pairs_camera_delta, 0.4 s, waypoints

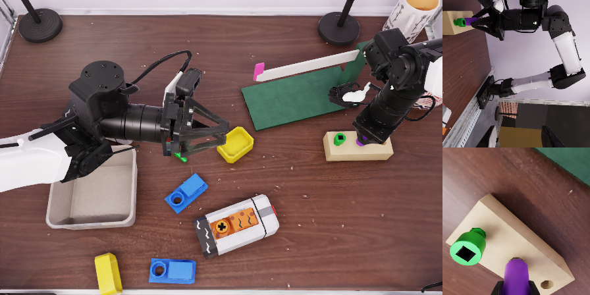R 303 -25 733, 1 43 90, 70 -65 30, 21. L -2 -24 556, 99 11 5, 9 -40 -91, 40. Camera 723, 0 -43 -90

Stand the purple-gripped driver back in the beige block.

R: position x=+0 y=+2 z=-2 rotation rx=-0.7 ry=+0.1 rz=-0.1 grip=+29 | L: position x=+0 y=+0 z=+0 grip=+1
